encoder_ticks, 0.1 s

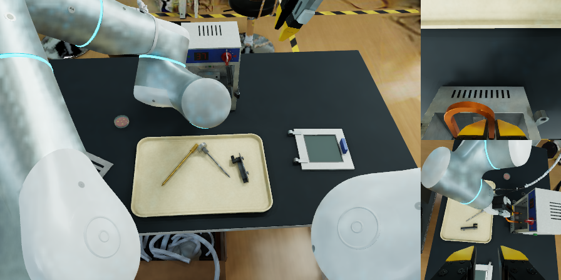R joints -136 90 8 117 -27 26 15, 683 -139 438, 8 34 -94, 99 10 12, 26. L joints 138 34 -4 102 126 48 -12, 843 11 90, 65 0 -76, -1 100 -1, 7. Camera 76 26 857, 62 -3 -79, -4 -100 1
500,3077,2142,3384,1736,2339,2219,26,3615,2432,1999,3213,3480,2594,1910,7

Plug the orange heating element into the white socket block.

500,3077,2142,3384,1736,2339,2219,25,3617,2423,2008,3181,3453,2614,1941,0
